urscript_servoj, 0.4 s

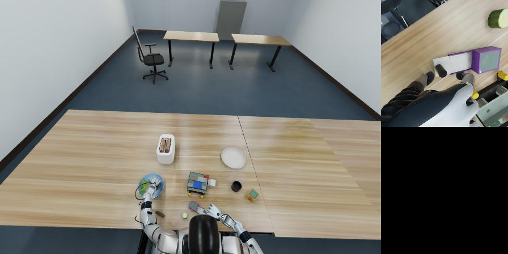R joints 9 -50 24 -18 -73 -25 -10, 182 -76 48, 15 28 -95, 46 83 32, 35, tips 8 74 136, 9 123 135, -5 80 89, -20 82 88, -33 86 82. L joints -30 45 -12 47 69 -28 -11, 348 310 22, -5 14 -99, 98 -18 -7, 49, tips -7 69 135, -10 134 132, 7 81 87, 20 83 85, 34 87 79. Camera -50 65 1147, 68 1 -74, 6 -100 3
servoj([0.1563, -0.8784, 0.4185, -0.3098, -1.2667, -0.4421, -0.1762]) # right
rq_move(158) # right
set_thumb([0.008, 0.074, 0.136]) # right
set_index([0.009, 0.123, 0.135]) # right
set_middle([-0.005, 0.080, 0.089]) # right
set_ring([-0.020, 0.082, 0.088]) # right
set_little([-0.033, 0.086, 0.082]) # right
servoj([-0.5189, 0.7903, -0.2156, 0.8222, 1.2069, -0.4974, -0.1967]) # left
rq_move(121) # left
set_thumb([-0.007, 0.069, 0.135]) # left
set_index([-0.010, 0.134, 0.132]) # left
set_middle([0.007, 0.081, 0.087]) # left
set_ring([0.020, 0.083, 0.085]) # left
set_little([0.034, 0.087, 0.079]) # left

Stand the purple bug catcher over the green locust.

rq_move(160) # right
servoj([-0.5168, 0.7895, -0.2134, 0.8130, 1.2024, -0.4891, -0.1951]) # left
rq_move(133) # left
